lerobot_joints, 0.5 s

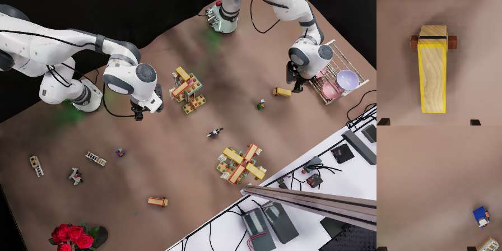R joints 45 -12 -4 -123 -11 95 -22, 339 -287 346, -8 -32 -95, 92 -39 5, 65. L joints -32 27 35 -115 -21 139 145, 616 571 127, 5 4 -100, -78 63 -1, 66. Camera 724 -233 1329, -19 12 -97, 53 85 0
{"right_j1.pos": 45.4, "right_j2.pos": -11.7, "right_j3.pos": -3.7, "right_j4.pos": -122.9, "right_j5.pos": -10.8, "right_j6.pos": 94.6, "right_j7.pos": -21.7, "right_grip.pos": 74, "left_j1.pos": -31.6, "left_j2.pos": 26.6, "left_j3.pos": 35.2, "left_j4.pos": -115.2, "left_j5.pos": -20.7, "left_j6.pos": 138.7, "left_j7.pos": 145.3, "left_grip.pos": 75}

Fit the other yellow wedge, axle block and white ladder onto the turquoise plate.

{"right_j1.pos": 39.8, "right_j2.pos": -25.9, "right_j3.pos": -8.9, "right_j4.pos": -140.9, "right_j5.pos": -13.4, "right_j6.pos": 103.9, "right_j7.pos": -21.4, "right_grip.pos": 74, "left_j1.pos": -31.4, "left_j2.pos": 27.5, "left_j3.pos": 35.0, "left_j4.pos": -114.7, "left_j5.pos": -20.7, "left_j6.pos": 139.3, "left_j7.pos": 145.2, "left_grip.pos": 75}
